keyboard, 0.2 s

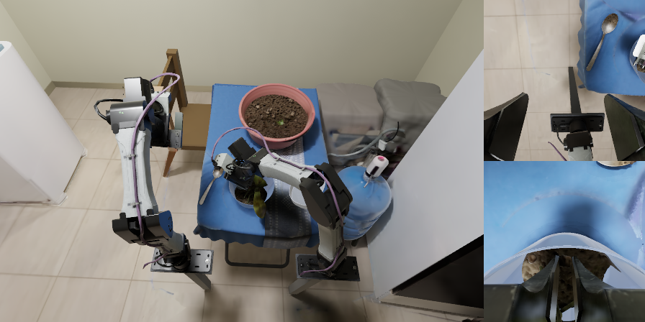R -11 935 457, -43 89 14, 31 1 95, 14. L -238 671 466, 4 88 48, 100 -1 -7, 87. Camera 988, 0 86 52, 100 0 0

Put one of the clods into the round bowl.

R> r1 z17
